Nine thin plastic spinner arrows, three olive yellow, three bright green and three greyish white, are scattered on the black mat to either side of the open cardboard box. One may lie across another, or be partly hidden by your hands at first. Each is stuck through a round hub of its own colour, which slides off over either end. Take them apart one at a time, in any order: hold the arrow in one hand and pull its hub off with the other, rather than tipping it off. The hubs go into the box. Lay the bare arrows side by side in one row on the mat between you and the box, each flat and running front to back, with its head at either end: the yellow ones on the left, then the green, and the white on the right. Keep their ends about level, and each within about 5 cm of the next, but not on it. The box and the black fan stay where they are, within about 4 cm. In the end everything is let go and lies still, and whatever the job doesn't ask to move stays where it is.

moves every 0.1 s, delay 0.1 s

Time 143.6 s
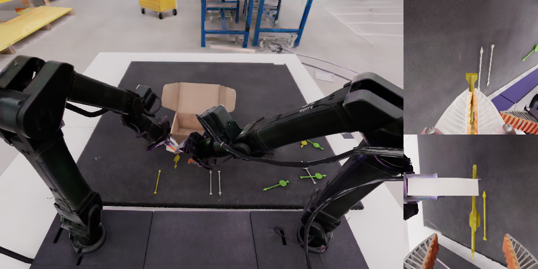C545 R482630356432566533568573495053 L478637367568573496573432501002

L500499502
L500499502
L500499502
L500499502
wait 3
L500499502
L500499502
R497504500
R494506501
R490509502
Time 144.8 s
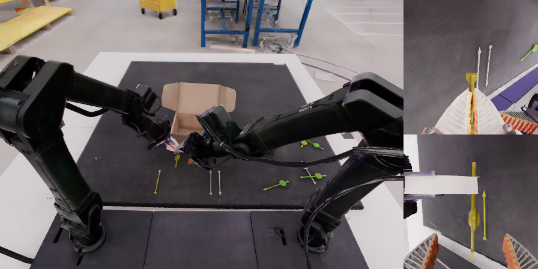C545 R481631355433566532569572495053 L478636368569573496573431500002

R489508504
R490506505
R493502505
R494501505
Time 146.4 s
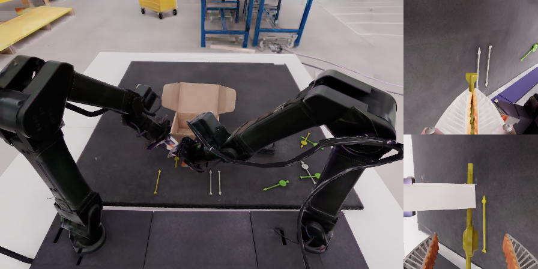C545 R476637358432566532569572495053 L478636368569573496573431500002

hold
hold
hold
hold
R501501500499501499460
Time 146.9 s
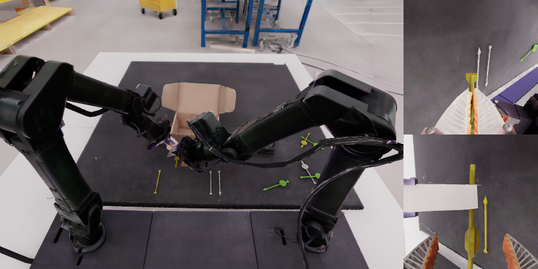C545 R476637358432566532568573495053 L478636368569573496573431500002

R501501500499501499460
R501501499499500499466
R501501499499500499485
R501501499499500499492
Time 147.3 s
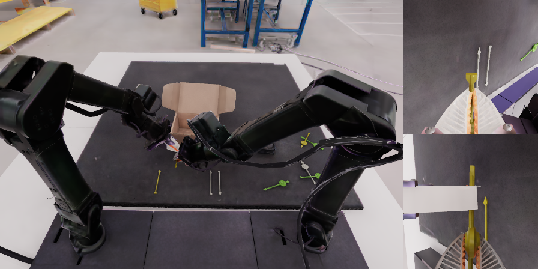C545 R476637358432566533568573495009 L478636368569573496573431500002

R501501498499500499492
R501501499500500499492
R501501499
R501501491
R500501483
R500501469
R500500455
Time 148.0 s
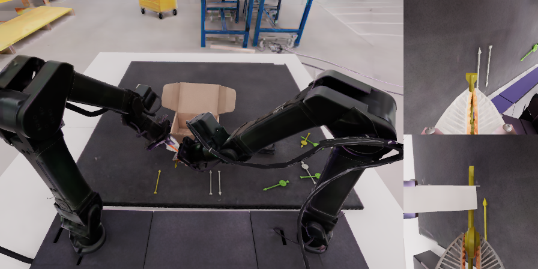C545 R476637357434566535569572494009 L478636368568573496573432500002

R502500446
R504499447
R517494461498500497492 L502498502
R531488474497501493492 L502498502
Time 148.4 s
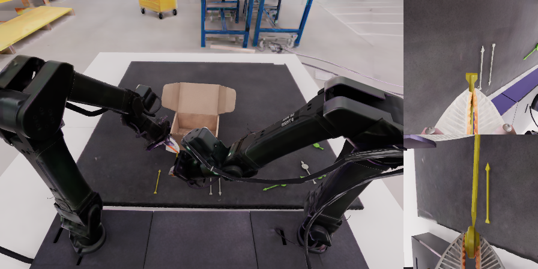C545 R474636342433566533569572496009 L478637367567574496574432499002

R541487498497503487492 L502499501
R545492509497502482492
R534502524497501479492
R522504532497499480492
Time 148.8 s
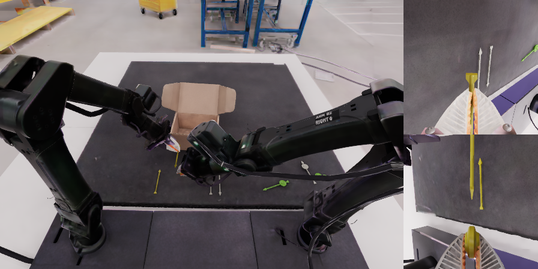C545 R482629342439572534574567492009 L478636368568573497573432499002

R512507533496496481492
R508512532495494481492
R508513530495493482492
R506511530495493483492
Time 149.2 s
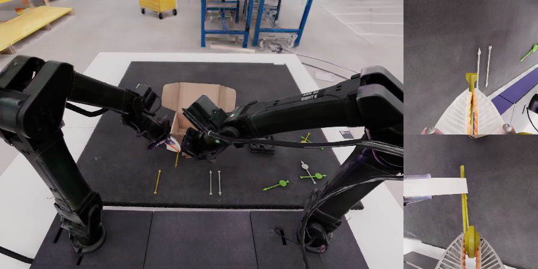C545 R484628357452581535583554488009 L478636368569573497573431499002

R506509531495494483492
R505509531494494483492
R506509531494495483492 L497503497501499505498
R508510531493495483492 L495506496501499509498
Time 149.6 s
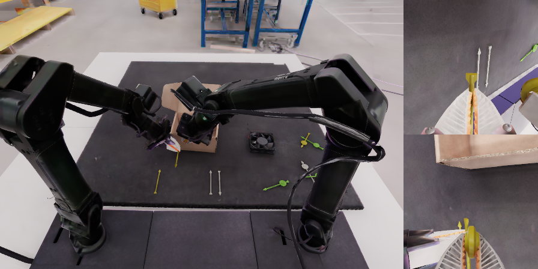C545 R483628371463587533590543487009 L478636368569573497573431499002

R509511530493495483492 L491511493503498517498
R510512530493496482492 L487514491504498523498
R511512530493496482492 L483515489505497527498
R512512531493497481492 L479516489505496529498
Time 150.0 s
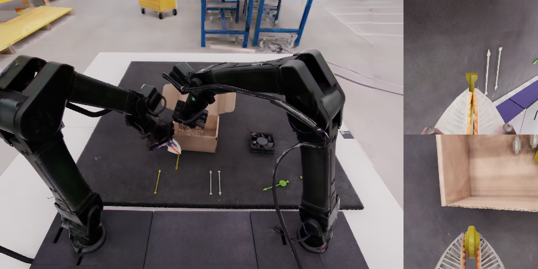C545 R481627386473592530594532486009 L479638367560580499580440497002

R515516530492497479492 L475517488504495531498
R516521529491497478492 L473519487503495532498
R518533521490497477492 L471519487504495533498
R521543513488497476492 L470518488505495533498
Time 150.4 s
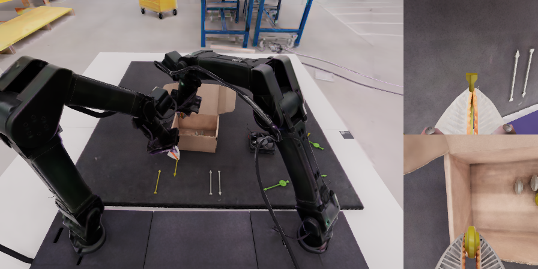C545 R478628401483594529597521486009 L477642364540592503592460495002

R523550500488497479492 L470521489505495531498
R522547493490497483492 L470522490504495529498
R521540489491498486492 L470524491503495527498
R516528492494498490492 L471521491501496522498
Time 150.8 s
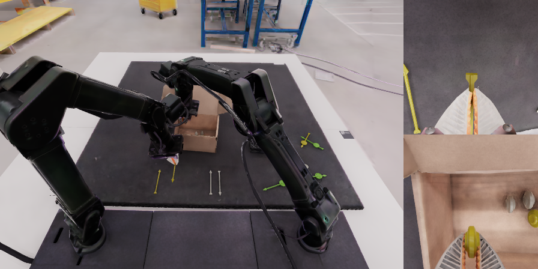C545 R480639405496597523599507486009 L475646362520598509598480495002

R515530492494498491492 L474520492501497518498
R513529492495498492492 L477518493500497514498
R513530492495498493492 L480519493500498513498
R512531493495498493492 L483517495501499511498
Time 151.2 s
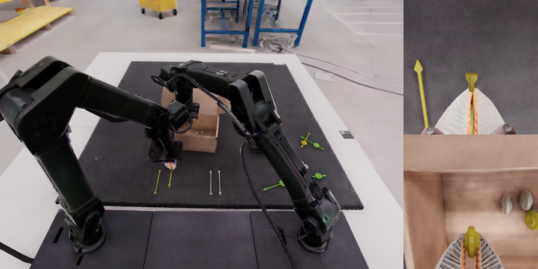C545 R481643405500598521599504486009 L472651361510599509600491497002

R510529495496498494492 L485515497502499510498
R508527497497498495492 L486514498502500509498
R508528496497498495492 L487514499502499508498
R508528496497498495492 L487514498502500508498
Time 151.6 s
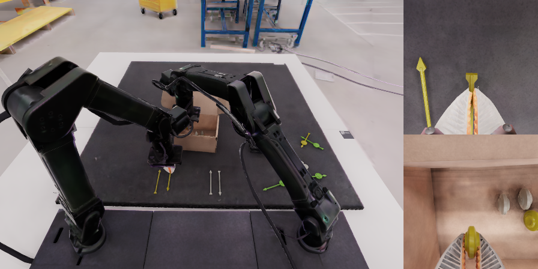C545 R482646404501598519599502486009 L470654360506599508600494498002

R508526496497498495492 L487511498502500508498
R508523496497498496492 L488508498502500508498
R508520496497498496492 L488506498502500508498
R509519496497498496492 L488506498502500508498
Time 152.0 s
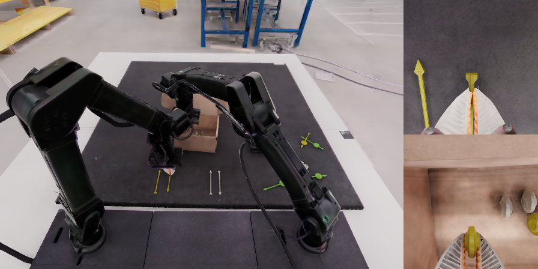C545 R482648404501598519599502486009 L470656360506599508600494497002

R508517496497498496492 L487506498502499508498
R509517495497498496492 L487506498502499508498
R508514497498499496492 L488505498501499506498
R506510498498499497492 L492503499501500504498
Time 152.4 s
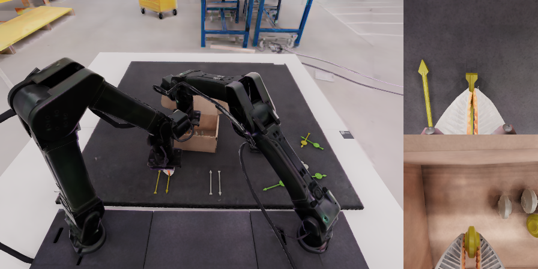C545 R483651403503598518599500487009 L469657360502600509600498497002

R503505500 L495501500
L498500501
hold
hold
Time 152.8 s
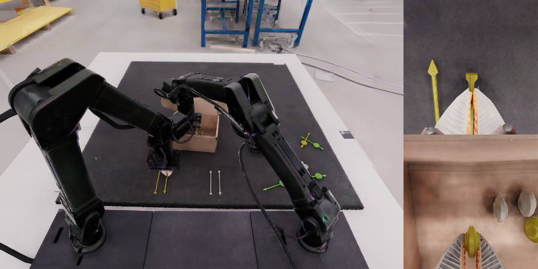C545 R484653403505598517599498488009 L467657360500599511600501498002

hold
R499498500
R499498500
R499498501
R498498501
R499498501
R499498501
R499498501501500500514 L500500500500500500519
R499498501501500501514 L501500500500500500519
R499498501501500501511 L500500500500500500513
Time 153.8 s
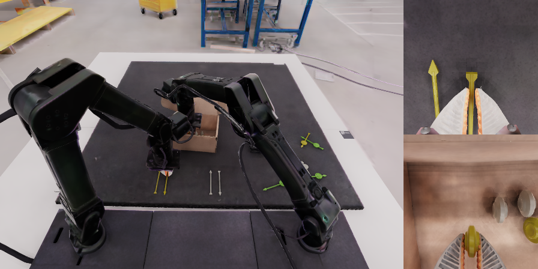C545 R484653403505598517599497488016 L467657360499599511600501498013

R499498500 L500499500
R499487499 L500495500
R500476499 L500490500
R499461500 L501484500
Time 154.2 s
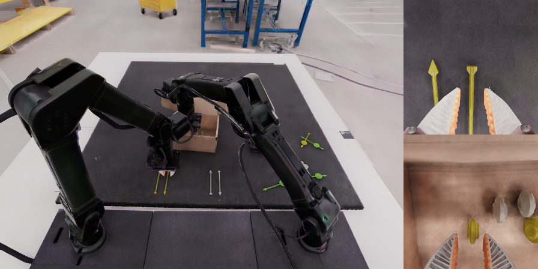C545 R484653403504598517599498488022 L467657360499599511600501498019

R501451498 L501478500500500499500
R505455494 L502475500
R515461485495503496500 L504471499501500495500
R524468477493505494500 L506470498500500493500
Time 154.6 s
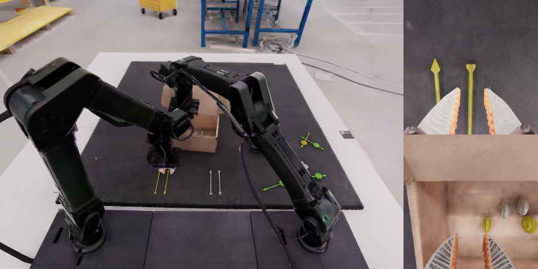C545 R481638407499597523599504488022 L468654360500599511600500498019

R523480478492505494500 L504476497499500494500
R530484475494509496500 L507478496499500492500
R535483474496513499500 L508479495498500490500
R541483471497517501500 L509478495499500488500
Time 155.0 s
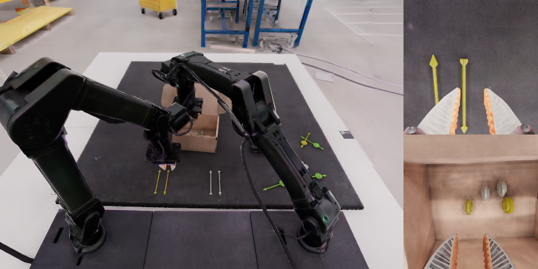C545 R490637398509599512598493483022 L470649360506599513600494497019

R534480480502519505500 L509478496499500487500
R530485482504519506500 L509480495498500487500
R529490481503519506500 L509483493498501487500
R529494479502519506500 L510483493498501487500
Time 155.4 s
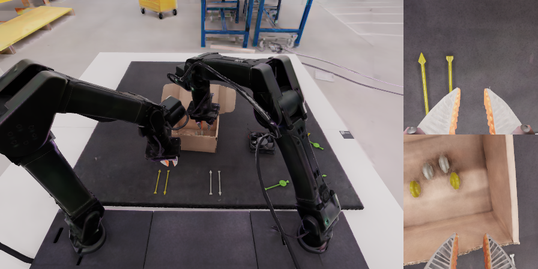C545 R501635391512599509595492469022 L472644360516598514599484498019

R529494480502519506500 L510484493499501486500
R529494479502519507500 L511483494499501486500
R529494478502519507500 L511484494499501486500
R529495476501519507500 L513482497500501485500
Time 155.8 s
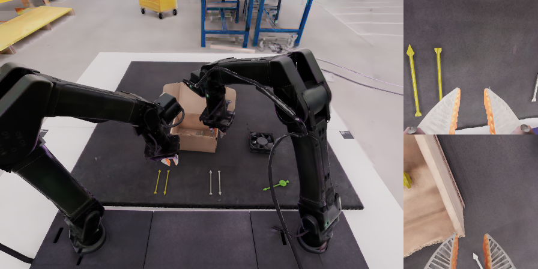C545 R513637384513599507589492454022 L474641359525596512597475499019

R528496476501519507500 L513482497501501484500
R528497475500519507500 L514481498501500484500
R529498474500519507500 L515480498501500483500
R529498474500519507500 L516479499502500483500
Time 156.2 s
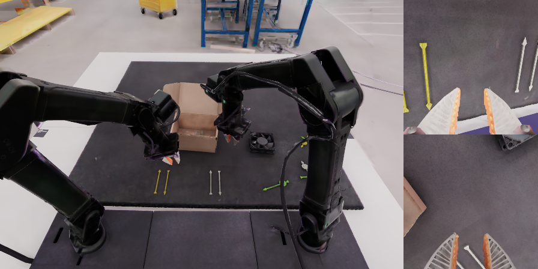C545 R524638376512599505580493440022 L476638357535593511594465498019

R529499473500519507500 L515480499501500483500
R529500473500519507500 L515479500501499483500
R529501472499518507500 L516479500501499482500
R529502472499518507500 L516478500501499482500
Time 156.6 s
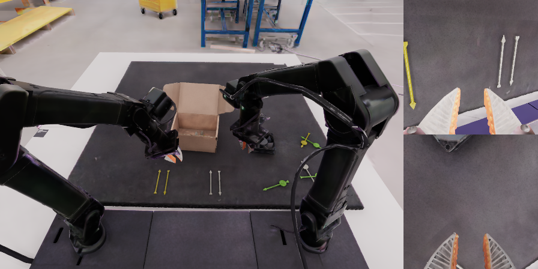C545 R536639369511599502568494427022 L479635357545588511589454499019

R529502472499518507500 L516477500502499482500
R529502472499518506500 L516476500502499482500
R528503471499517506500 L516476500502499482500
R526503473500516506500 L515477500502500483500
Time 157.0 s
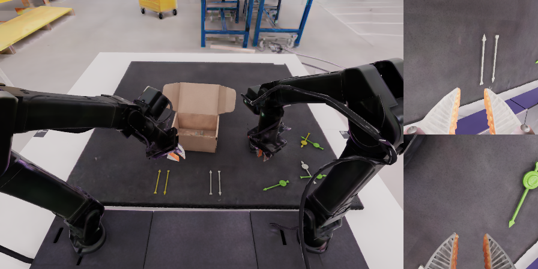C545 R548640361508600500554495416022 L481632356555582512583444500019

R522503474500514506500 L514478501502500484500
R517503478500512506500 L513479501502500485500
R508502485499508505500 L511481501502500487500
R505502486499507505500 L510482501502500488500
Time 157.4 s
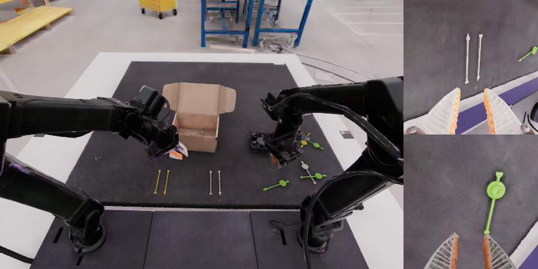C545 R556641355506600499543497410022 L484629356562577513578437500019

R505502486499506505500 L509482502502500489500
R506502485499506504500 L508483501502500490500
R505501486500505504500 L508483501502500490500
R503501487499504504500 L508484501502501491500
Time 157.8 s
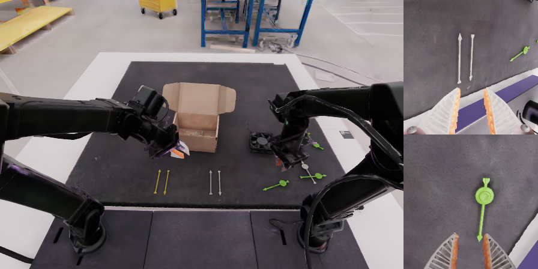C545 R560641353505600499537497407022 L485628356566574513575434501019

R503502486499504504500 L507484501502501491500
R503502487499504504500 L507484501502501491500
R502502486499503504500 L507484501502500491500
R500501488499502504500 L506485501503500491500
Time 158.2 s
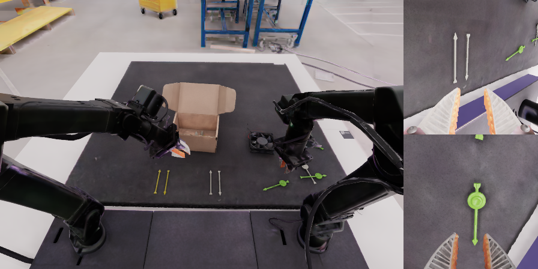C545 R562642351505600498533497406022 L486627356568573513573432501019

R497501490499500504500 L506486501503500492500
R496501491499500504500 L505486501503501493500
R496501491499500504500 L506486501502501493500
R496501491499500504500 L504488501502501494500
